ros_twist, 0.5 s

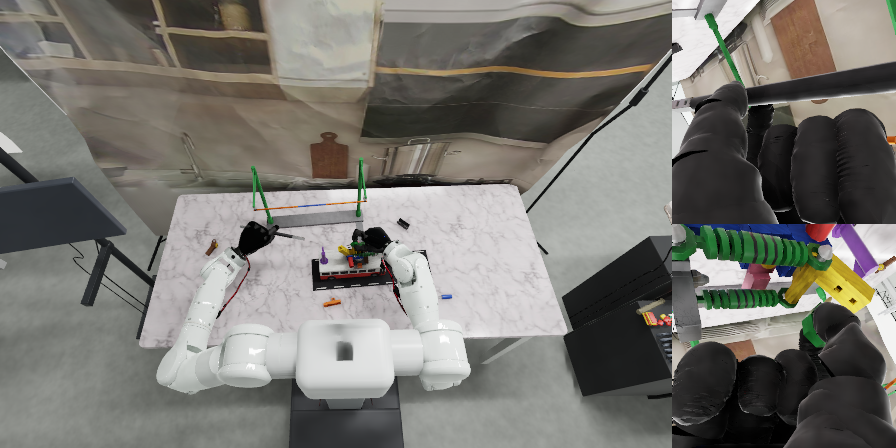R 449 -47 212, -7 87 -49, -100 -5 6, 8, tips 11 -153 191, -3 -156 181, -12 -132 120, 20 -127 119, 24 -145 107. L 479 236 246, 33 -69 -64, 73 -23 64, 9, tips -4 149 203, -2 159 188, -15 134 118, 3 130 110, 11 131 104. Camera -185 2 1382, 52 1 -85, -2 -100 -2

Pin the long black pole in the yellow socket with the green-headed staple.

right_twist: {linear: {x: 0.000, y: 0.000, z: 0.000}, angular: {x: 0.00, y: 0.00, z: 0.00}}
right_gripper: {position: 0.000}
right_thumb: {thumb_x: 0.000, thumb_y: 0.000, thumb_z: 0.000}
right_index: {index_x: 0.000, index_y: 0.000, index_z: 0.000}
right_middle: {middle_x: 0.000, middle_y: 0.000, middle_z: 0.000}
right_ring: {ring_x: 0.000, ring_y: 0.000, ring_z: 0.000}
right_little: {little_x: 0.000, little_y: 0.000, little_z: 0.000}
left_twist: {linear: {x: -0.040, y: -0.108, z: 0.079}, angular: {x: 0.31, y: -0.37, z: -0.41}}
left_gripper: {position: 0.000}
left_thumb: {thumb_x: 0.000, thumb_y: 0.000, thumb_z: 0.000}
left_index: {index_x: 0.000, index_y: 0.000, index_z: 0.000}
left_middle: {middle_x: 0.000, middle_y: 0.000, middle_z: 0.000}
left_ring: {ring_x: 0.000, ring_y: 0.000, ring_z: 0.000}
left_little: {little_x: 0.000, little_y: 0.000, little_z: 0.000}
